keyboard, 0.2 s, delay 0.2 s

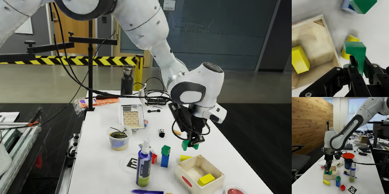R 224 490 673, 0 98 18, -24 -17 96, 17. Camera 607, 4 41 91, 100 -9 0

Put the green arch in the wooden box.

> d10 f20 s15 i1 q4 l1 x17
